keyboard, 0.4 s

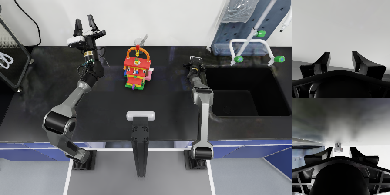R 372 1012 871, 27 41 87, -96 0 29, 38. L -251 499 659, -18 -55 82, -93 35 3, 48. Camera 1038, 2 87 50, 100 -2 0

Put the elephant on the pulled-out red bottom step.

R> d2 f7 w1 x1 L> a7 r11 s6 i1 q1 x1
